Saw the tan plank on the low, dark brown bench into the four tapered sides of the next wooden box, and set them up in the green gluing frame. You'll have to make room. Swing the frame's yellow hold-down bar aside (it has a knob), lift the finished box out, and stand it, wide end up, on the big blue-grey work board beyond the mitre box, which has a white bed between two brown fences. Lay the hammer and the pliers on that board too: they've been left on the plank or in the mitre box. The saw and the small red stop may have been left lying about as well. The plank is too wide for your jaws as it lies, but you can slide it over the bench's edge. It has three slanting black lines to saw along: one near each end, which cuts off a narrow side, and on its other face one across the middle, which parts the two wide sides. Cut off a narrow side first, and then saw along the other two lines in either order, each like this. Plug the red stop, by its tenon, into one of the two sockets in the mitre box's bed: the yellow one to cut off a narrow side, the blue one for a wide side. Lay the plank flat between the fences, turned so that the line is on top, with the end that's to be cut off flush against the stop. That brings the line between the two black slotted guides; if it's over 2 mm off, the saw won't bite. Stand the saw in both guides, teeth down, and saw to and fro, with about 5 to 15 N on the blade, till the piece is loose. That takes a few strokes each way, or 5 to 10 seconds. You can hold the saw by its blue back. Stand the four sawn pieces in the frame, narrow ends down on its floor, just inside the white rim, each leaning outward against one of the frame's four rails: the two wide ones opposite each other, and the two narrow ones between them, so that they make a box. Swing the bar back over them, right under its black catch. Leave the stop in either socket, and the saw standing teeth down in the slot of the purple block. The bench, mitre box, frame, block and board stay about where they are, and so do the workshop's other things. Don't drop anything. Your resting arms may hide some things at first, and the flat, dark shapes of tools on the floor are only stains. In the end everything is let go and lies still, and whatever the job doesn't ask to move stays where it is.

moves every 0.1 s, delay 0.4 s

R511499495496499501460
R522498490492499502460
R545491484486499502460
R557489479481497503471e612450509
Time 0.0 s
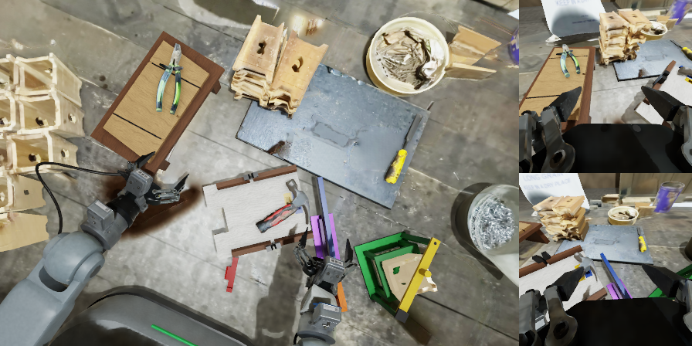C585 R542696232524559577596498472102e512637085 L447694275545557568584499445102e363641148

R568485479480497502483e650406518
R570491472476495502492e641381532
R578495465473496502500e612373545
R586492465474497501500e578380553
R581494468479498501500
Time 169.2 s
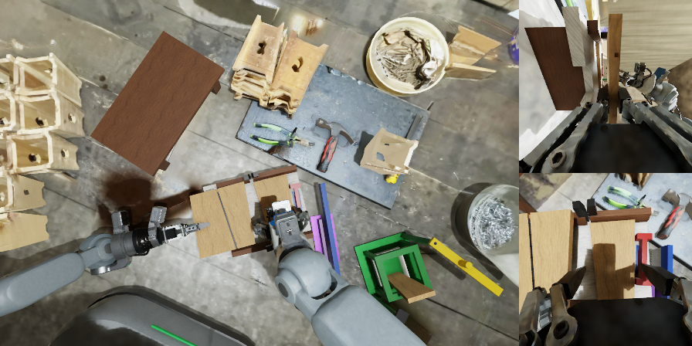C585 R512714243490593536597501525095e574591167 L467711235597500523500400500012e349638189

R503501500
R503501500
R503501501
R503501501
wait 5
L504507500500502500490
L508514500500503500490
L505516502
L501515501
L499515500
L499514500
L499509501500500500525
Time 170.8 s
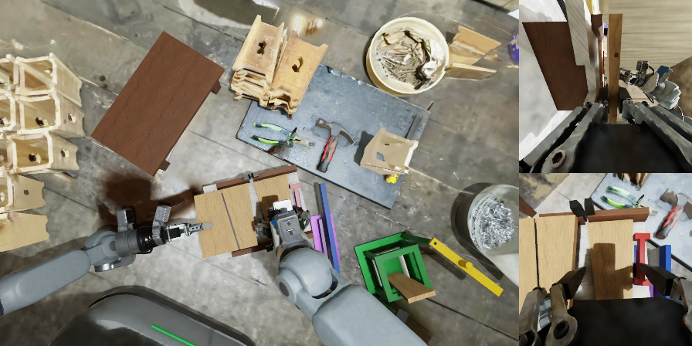C585 R513714243490593536597501525095e574591167 L469713234598499520499400500012e352640191

L499505500500500501525
L499502500500500500521
L499501500500500500506
L498503500
L499502500
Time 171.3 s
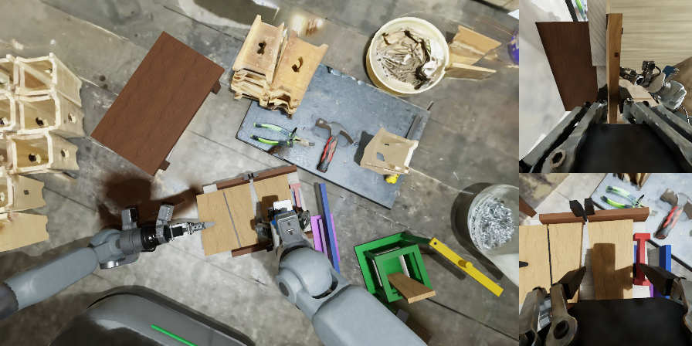C585 R513714243490593536597501525095e574591167 L470719234598499520499400500022e357643191

L499502500
hold
L499502499
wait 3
R499505502
R498511504
R497513504
R498512502
R498511503
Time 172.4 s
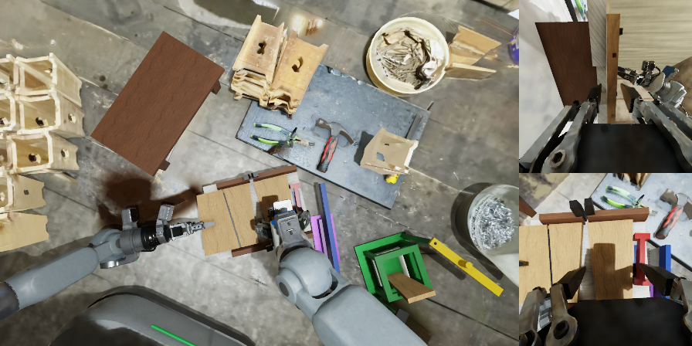C585 R513714244490593536597500525095e574591167 L470719235598499520499400500035e357643191

R497512503
R497508501500500501460
R499504499500500501460
R500501499500501500460e500496504
R499501498500501500460e499496504
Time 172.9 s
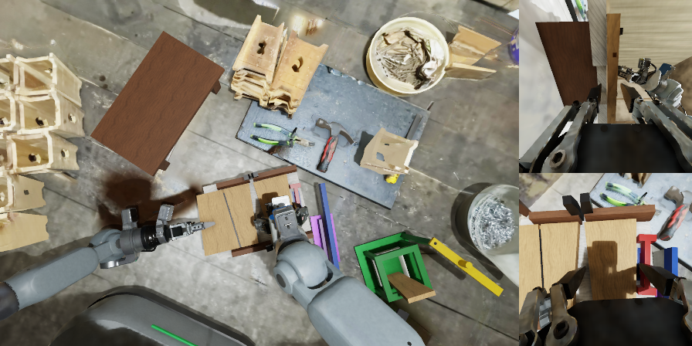C585 R512720246491593536597500525095e572594170 L470719235598499520499400500035e357643191

R499501498500500500460
R500501498500500500460
R499501498
R499501498
R500501498
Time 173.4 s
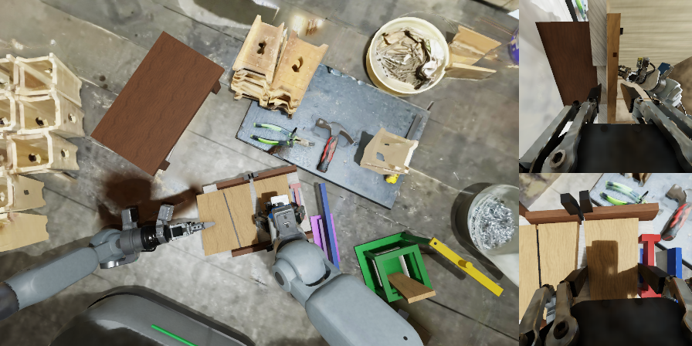C585 R511721247491593536597500524085e571594172 L470719235598499520499400500035e356643191

R499501498
R499501498
R499501498
R500501498
R500501498
R500501498
R499497499 L490500498
R499492499 L479500496
R494480499 L465501493
R490471498 L459500491
R475466495500501501490 L468485494
R464463494501502501490 L481469497
R463468494501501502490 L507459499
R468474496501501502490 L525460497
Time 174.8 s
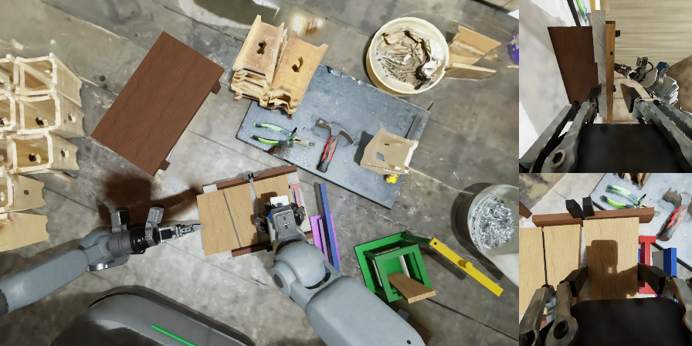C585 R511716246491593536597500524085e571592172 L460719232598499520499400500035e352640191

R484485500 L544470496e500502489
R492493502 L552481496e513513487
R498497502e499492506 L557485496
R499497502e499491506 L556486497
R498497502 L545487500501500499500
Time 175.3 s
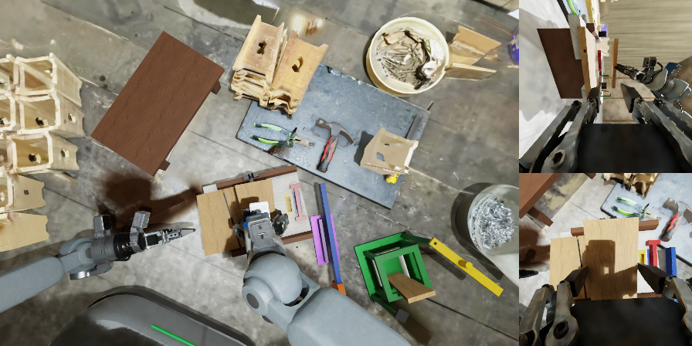C585 R498703242492593536598500520085e572590173 L459707230598501520501400500035e342632189

R498498501 L533490499
R497498501 L515495501
R498498501 L506496501
R498499501 L501498502
R499499501 L501498502
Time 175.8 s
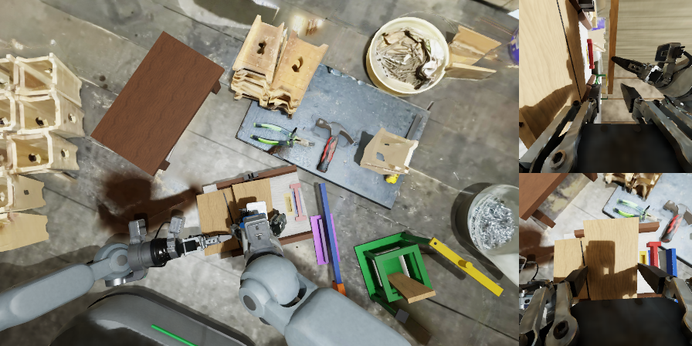C585 R498702243492593537598500520085e571588174 L483702228598500520500400501035e349639185

R499499501 L501498502
L500499502
L500499502
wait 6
L510500502501501501500
L520501504502502501500
L526499505
L526501504
L525501504
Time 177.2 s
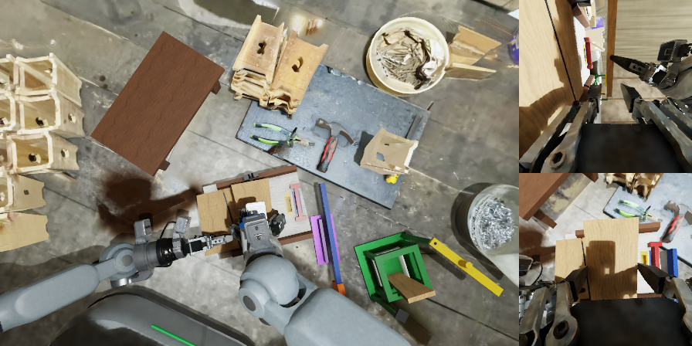C585 R497702243492593537598501520085e571588174 L486701228598500520500400500035e352640185

L525501504
L515500502501501500464
L505500499501501500464
L500502499500500500476
L500500498500500500489
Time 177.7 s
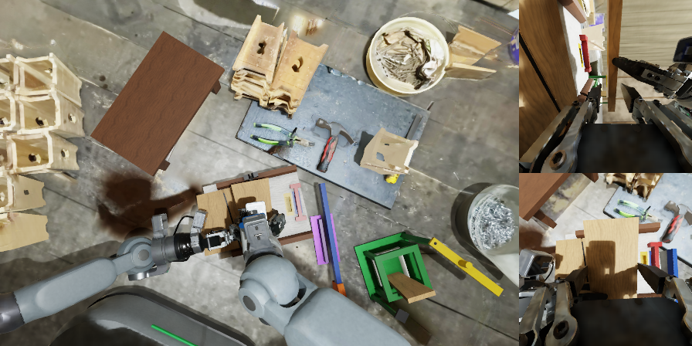C585 R497702243492593537598501520085e571588174 L498701231598500519500400498035e358644187

L500500498500500500489
L501500498500500500489
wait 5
R500500500500500500515
R500500500500500500515
R500500500500500500513
R500500500500500500505
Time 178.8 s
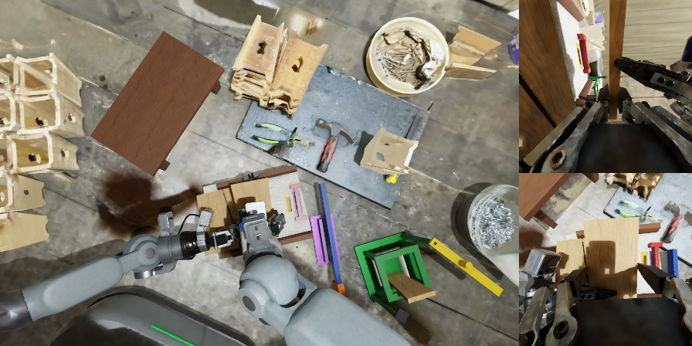C585 R497702243492593537598501521085e571588174 L501701231598500518501400497012e361646188

hold
hold
hold
R501489496
R502478492
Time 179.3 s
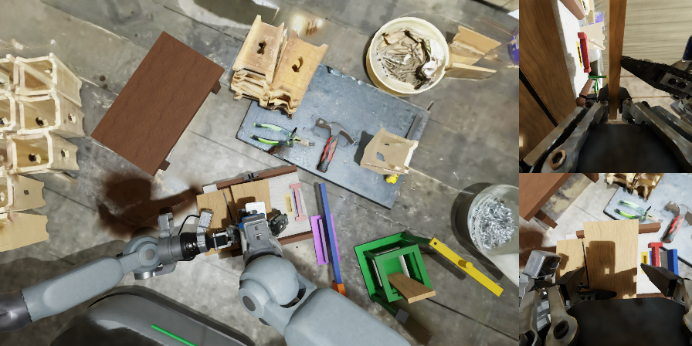C585 R497702243492593537598501521098e572587174 L501701230598500518501400497012e361646188

R506468489501489500500 L500499502508501503490
R509465487502478500500 L501499503516502505490
R517468488504469499460 L501497507528504509490
R518472488504462498460e512449474 L502497509537505512490
R523475488504461498460e507448478 L502494510540506512490
R525474491506461498465 L504493508539506512490
R527475492509463499477 L503494508539506512490e492492513
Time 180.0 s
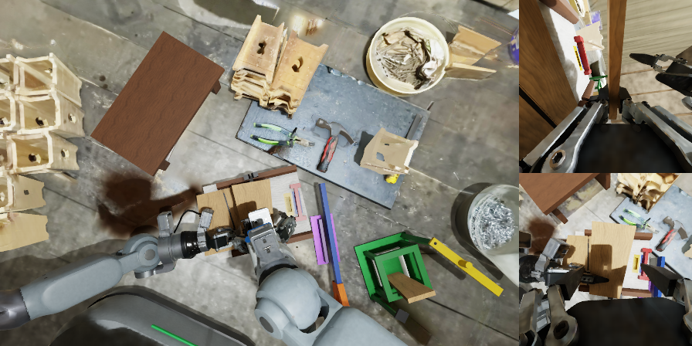C585 R500689239483591537591500542094e577576166 L501701231599503516506402480012e360645190

R525475492511463500488 L504493508539506512490e493493511
R526475492512463500500 L503493510539505512490
R526475494513463501500 L503492510540506512490
R522481496510472501500e503502483 L503492507540506512490
R518487498507481500500e503506489 L504493508539506512490
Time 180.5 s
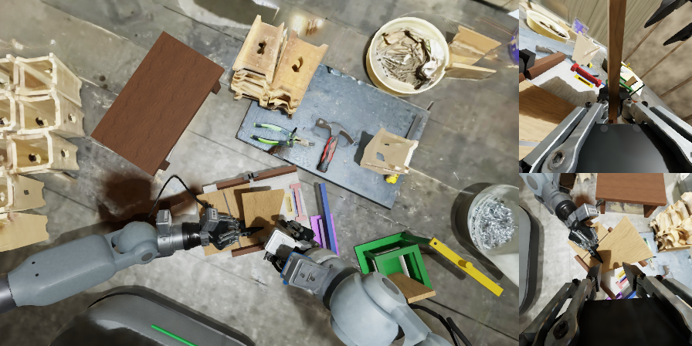C585 R509675234460587528539488591039e581557153 L503701235598516512519444419012e356641199

R507493500504491501500 L503495505530505509490
R503499501 L502495505522503506490e499499502
R501502499 L500499502510501504490e499500498
hold
hold
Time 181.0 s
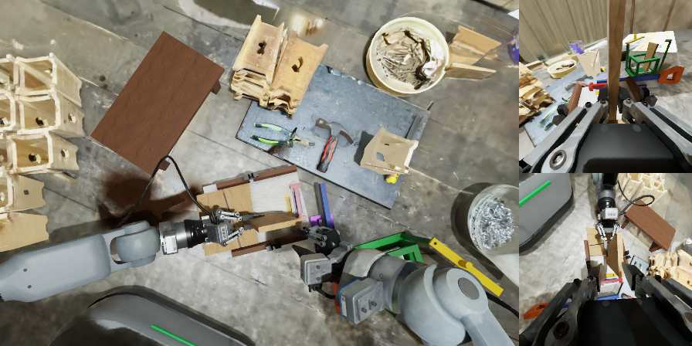C585 R517665231446582519490472595037e581554145 L504699239595526517515511402012e354637205

hold
hold
hold
R494510502
R488519505
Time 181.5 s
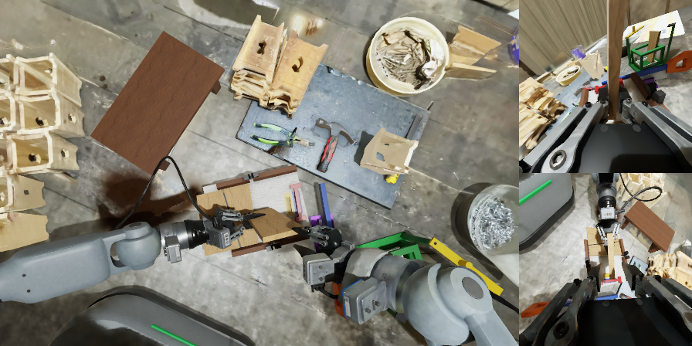C585 R518665231446582519489471595037e581554145 L504698240594528520511530405012e354637206

R484524504499500501500
R484524505
R485524505
R485523505
R492514502500500500463e499511508
R498505500500500500463e501506500
R501500501500501500474
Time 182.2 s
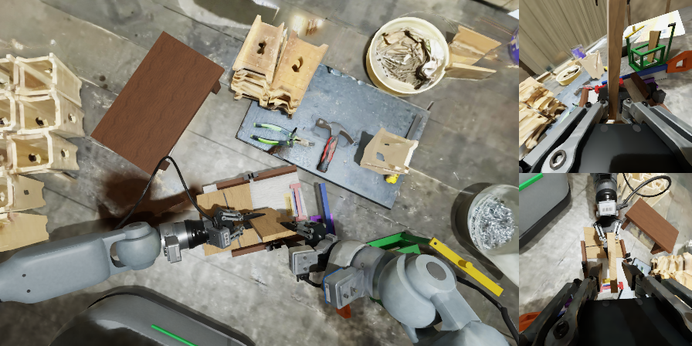C585 R512674233445581519490470595037e581557152 L504698240594528520511530405012e354637206

R500500501500501499489
R500500501500500499489
R500500501500500500489
R501499501
R501499501
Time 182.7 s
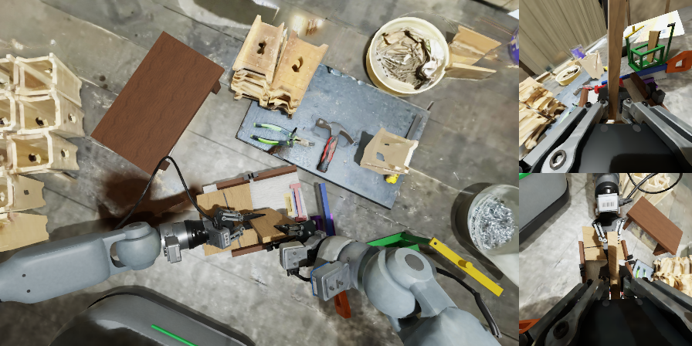C585 R509679234445581519489470595012e580561156 L504698240594528520511529405012e354637206

hold
hold
L500500501500500500525
L500500501500500500525
L500500500501500500520
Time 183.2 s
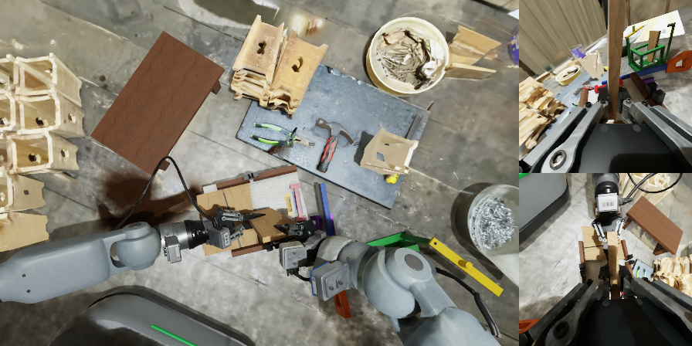C585 R509679234445581519489470595012e580561156 L504698240594528520511529405012e354637205

L500500499501500500506
hold
L500501498
L500501497
L492498495
L483496494
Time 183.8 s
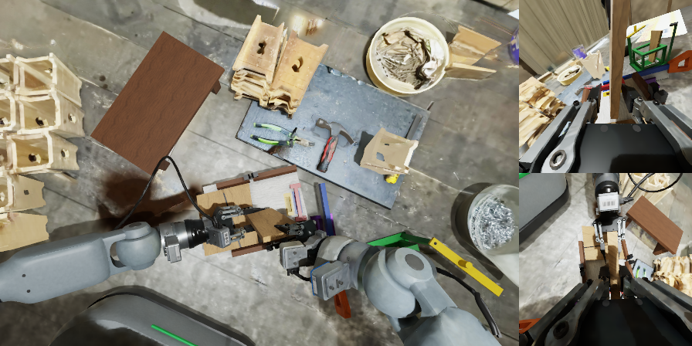C585 R509679234445581519490471595012e580561156 L504698241594528521512530405035e353637205

R512501497498505499490 L472493492
R524502494495509499490 L466490490
R544505488492516499490 L464499489507505506500
R560506486490521498490 L466509490515509512500
R569507484489524497490 L467517492522511516465
R567506485489523497490e504507464 L468520491525512518465
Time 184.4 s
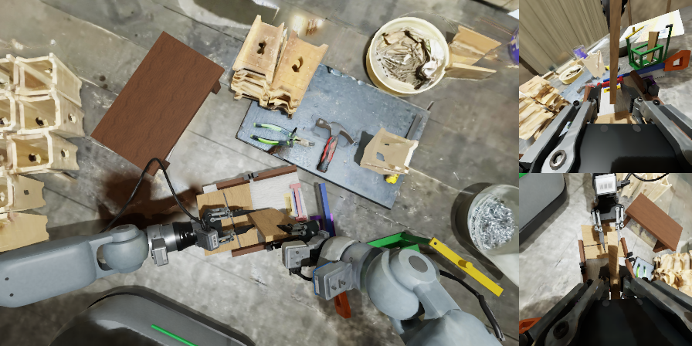C585 R512679234446582520494473596012e581560154 L496695239594528521512530405035e347632205

R566506485489523498490e503510468 L468521492524514518476
R566506486489524498490 L469520493524515518500
R567507485490524498490 L468522494524516519500e490483506
R568506485491524498490 L469522492522517519500
R569507484492525498490 L468522493521518518500
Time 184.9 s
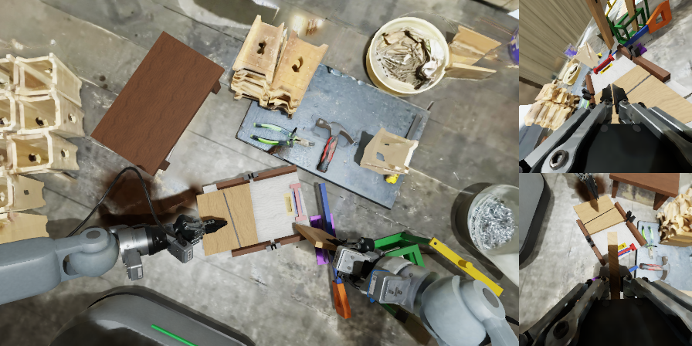C585 R541681225457588522529491595012e583561138 L478702236588544518486561422002e337620208

R568506484493526498490e499509482 L468522493521519518500
R569507483493526497490e499511485 L473518495517515515500
R568507483493526498490 L480513496513512511500
R567507484493525498490 L490507497507506506500
R569507482493525497490 L496503499502501502500
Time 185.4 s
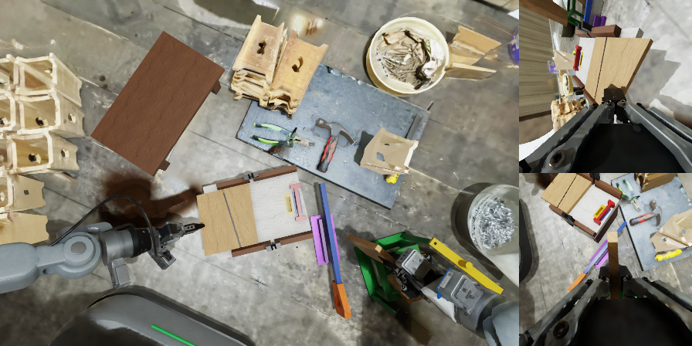C585 R570684218467592523564504577012e583562129 L463712234577562516448575459000e332612212

R555506486495520498490
R540504490496514498490 L499501499
R520503494498507499490 L499502499
R507501498e500505499 L499502499
R501501499 L498501499
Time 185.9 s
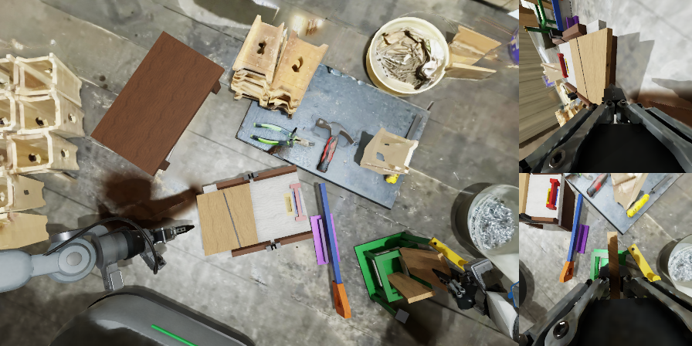C585 R605687209482596523592509537012e583565126 L455718233569570517432571484000e331609214

L498501499
R501502498 L499502499
R501502498 L499502499
R501501498 L499502499
L498502500
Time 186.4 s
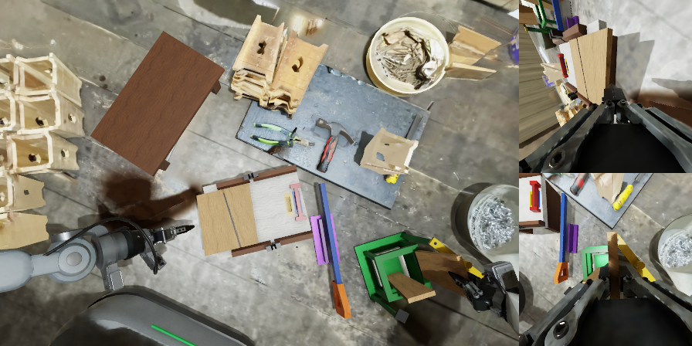C585 R613687208485596522596509528012e583567127 L455718232569570517432571484000e331609214

L498502499
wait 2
R502502491
R504504482
R497506485
R488507493
R488512500
R493518499
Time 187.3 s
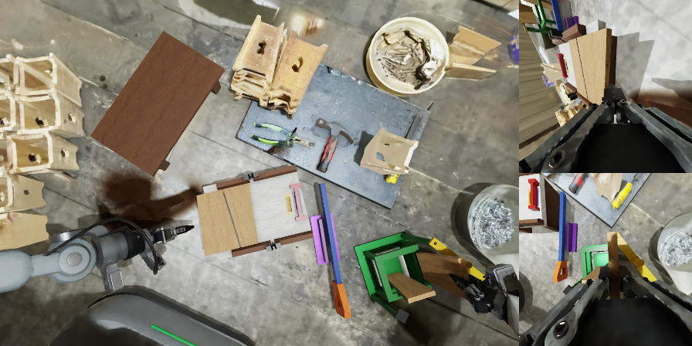C585 R614688205485596522596508528012e583567126 L455718232569570517432571484000e331609214

R497526500
R499530501
R498536500
R498540499
R497537498
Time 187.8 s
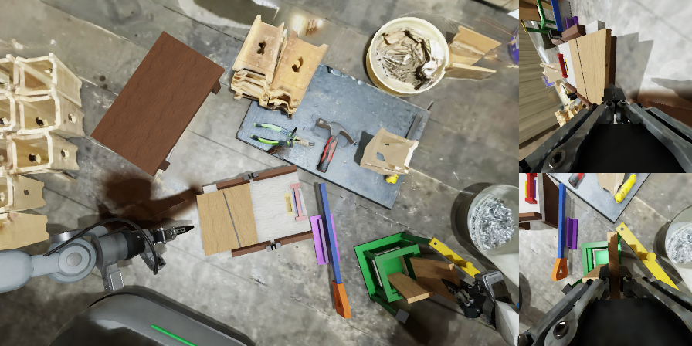C585 R611694203485596523596509528012e582568125 L455718232569570517432571484000e331609214

R499531498
R500523498
R500517499
R500508500
R500502501
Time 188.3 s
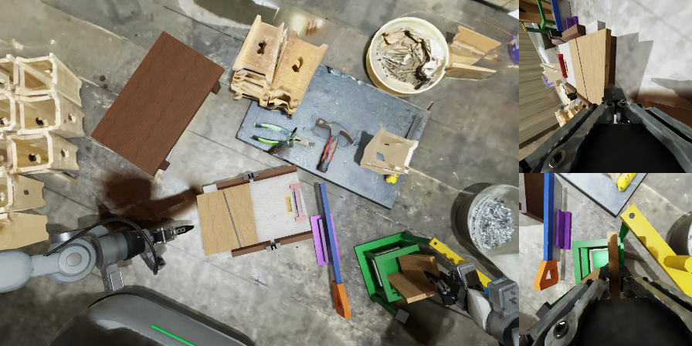C585 R610711203484596522596509528012e583575134 L455718232569570517432571484000e331609214

hold
hold
hold
R500500501500499499516
R500500501500499499516
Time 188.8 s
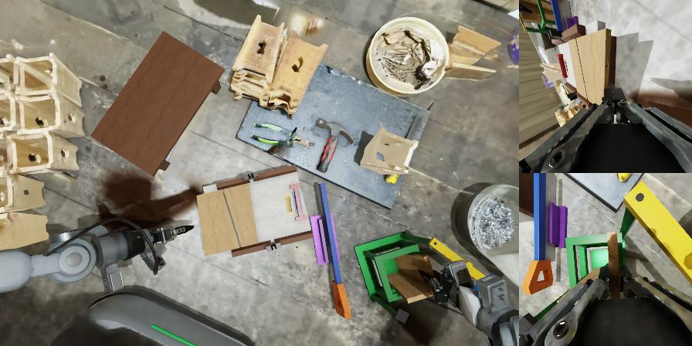C585 R610716203485596522596509528012e582578137 L455718232569570517432571484000e331609214

R499500501500500500514
R499500501500500500505
hold
hold
hold
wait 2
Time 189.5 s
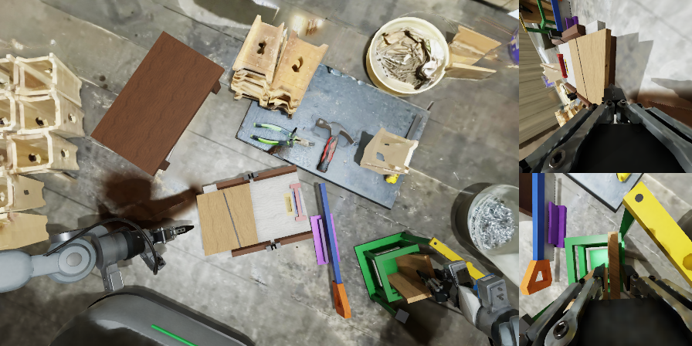C585 R610716203485596522596508528026e582578137 L455718232569570517432571484000e331609214

R501486497
R503473494
R507456491
R506448489
R486464505501501500500
R463486520501502500500
R441502530500500501500
R438507533500501500500
R435510533500501500500e501511513
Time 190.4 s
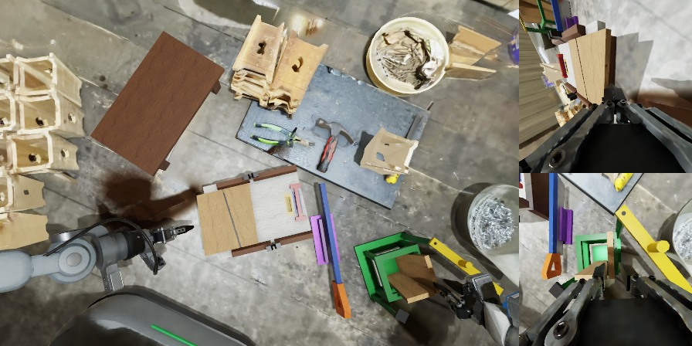C585 R613699199487597521596507527026e583570127 L455718232569570517432571484000e331609214

R433512531499501500500e501514518
R434512531
R434512532500500500500
R437512531499501499500
R437512529499501499500
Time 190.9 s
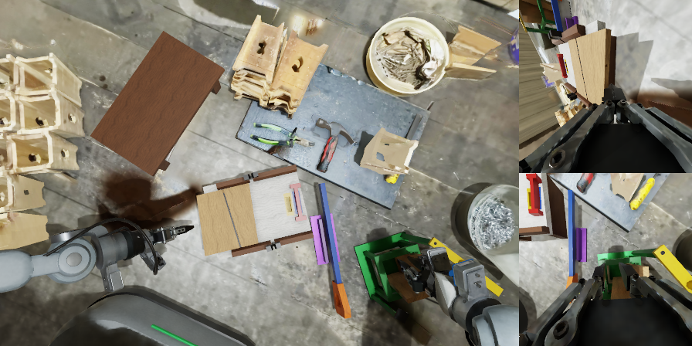C585 R587700214490597522597505523026e583571129 L455718232569570517432571484000e331609214

R437511531500501499500
R438512530499502500500e489513549
R437512531499501500500e485513554
R442512532500501498500
R457510525
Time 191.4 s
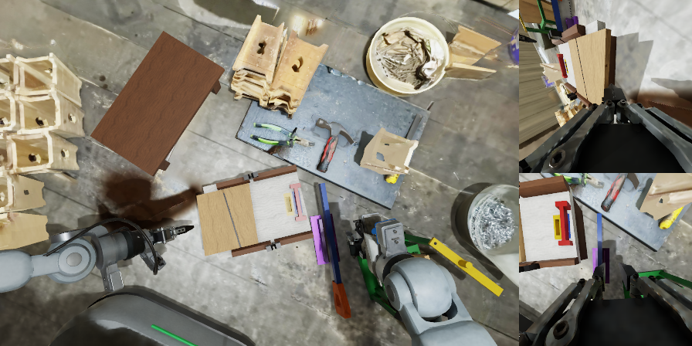C585 R557706232493597522598503519026e581579146 L455718232569570517432571484000e331609214

R468508516500501500500
R489504508e492497519
R496502503e496493512
R504501500
R503501500
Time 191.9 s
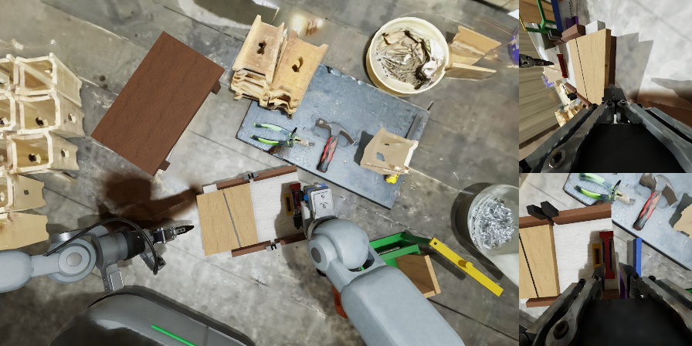C585 R529711246495598521599502517026e575587167 L455718232569570517432571484000e331609214

hold
hold
hold
hold
hold
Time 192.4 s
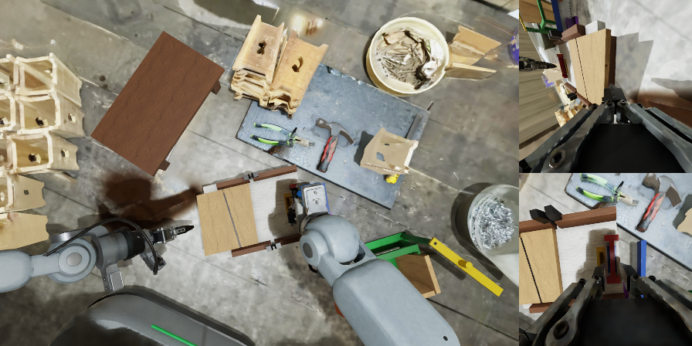C585 R527712248495598521599502516026e573586172 L455718232569570517432571484000e331609214

hold
R500508502
R500516505
R499522504e490501519
R499523502e489499521
R503513501499500498474
R503504501499500499474
R500500501500500500483
R500500500500500500491e498494506
R500500500500500500491e498494506
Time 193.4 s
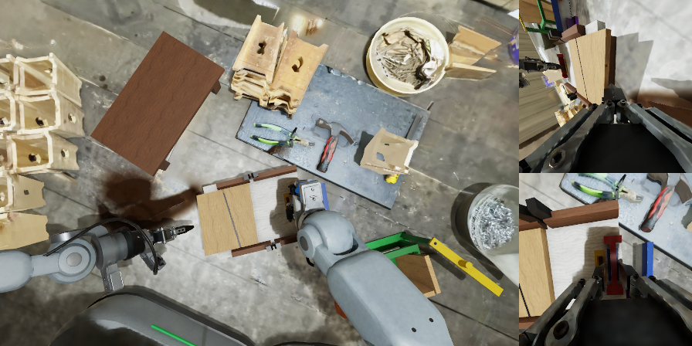C585 R526720249495598521599502516022e570587177 L455718232569570517432571484000e331609214

R500500500500499499491
hold
hold
hold
R500495500
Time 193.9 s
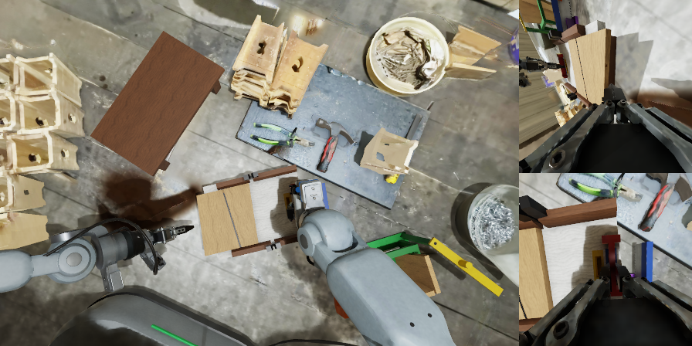C585 R527720250495598521599502516010e569585180 L455718232569570517432571484000e331609214

R500490500
R500487500
R500487501e500481506
R494490499e497481511
R489493498
R482498494
R479499494500500500491
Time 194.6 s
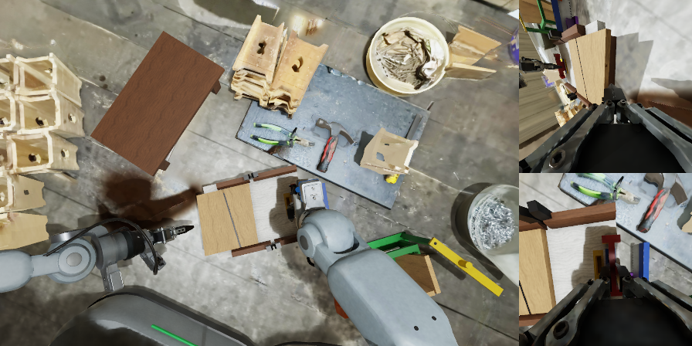C585 R527717250496598520599501516010e569583180 L455718232569570517432571484000e331609214

R484500496e495496509
R491501497e496495507
hold
hold
hold
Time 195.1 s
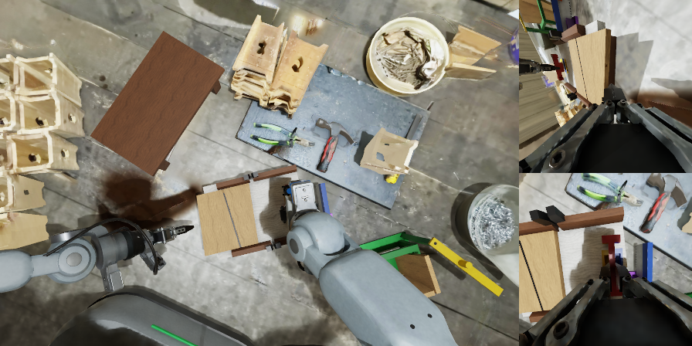C585 R522715249497598521599500515010e568579183 L455718232569570517432571484000e331609214

hold
R499503499
R499507499
R500510499
R500511498
R501510499
R500510499e495499507
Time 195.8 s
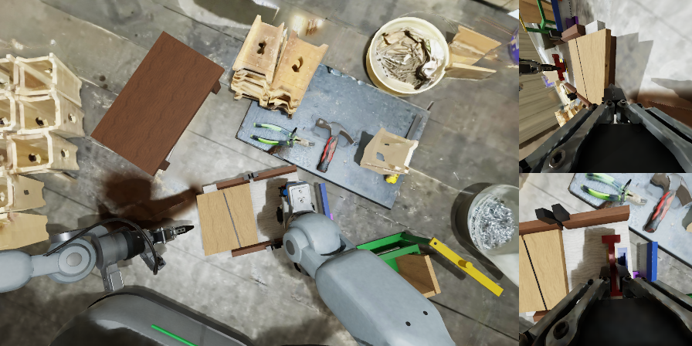C585 R520715248496598521599501516010e567578185 L455718232569570517432571484000e331609214

R500507499501500500519e495496508
R500502500501500500519
R500500499500500500516
R499500499500500500506
hold
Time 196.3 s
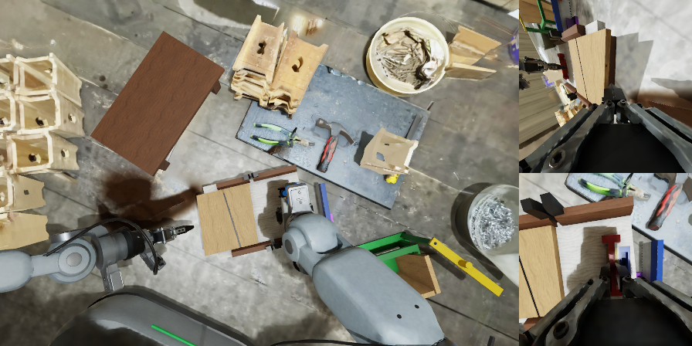C585 R520719248496598521599501515010e566580186 L455718232569570517432571484000e331609214

hold
hold
hold
R501488497 L507505501
R501475494 L514510501
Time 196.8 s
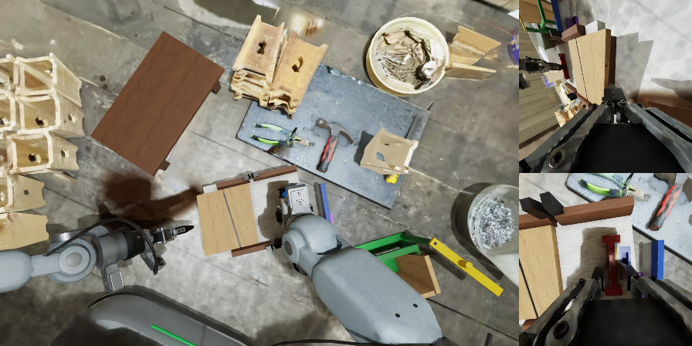C585 R520720248496597522599501515028e566578186 L455718232569570517432571484000e332610214

R517478487502500502500 L521506504
R531488479504500503500 L522500507
R548500470506501503500 L524497508
R549505470507501504500 L526496508
R550511466506502505508 L526497509
R547512465506501504508e518507444 L525497509
R539519458506502503506e513513446 L524498509
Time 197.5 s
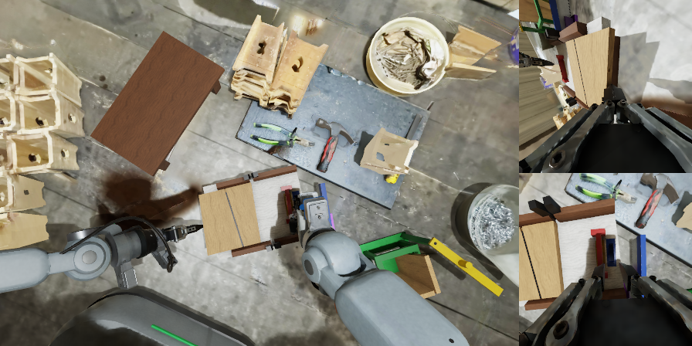C585 R529713242494596527599502516028e573573176 L462721233568571517431570483000e336616214

R527526451506502504500 L524498509
R514523458504501503500 L522498508
R511519466501501502500 L519498507
R504509485 L514499506
R504504493 L511499505
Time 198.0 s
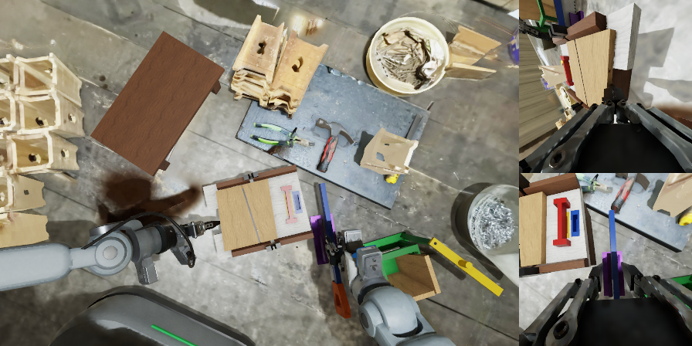C585 R550718225487591540599507515035e581574151 L474721235569571516431571483000e343623215

R502501499 L506499504
L503499503
L500498501
L497498500
L498498500
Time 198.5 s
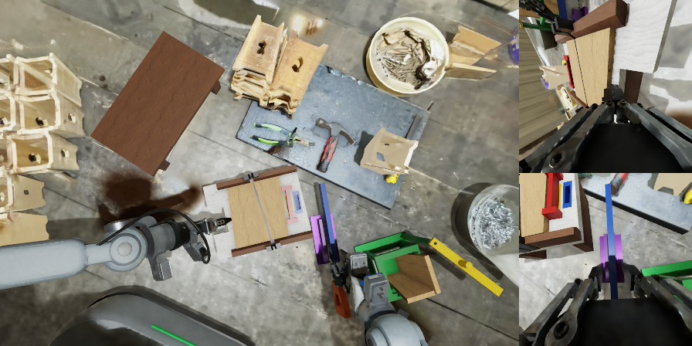C585 R553724214485589542598510515035e582577144 L481721237569571517431571483000e348627217

hold
hold
hold
hold
hold
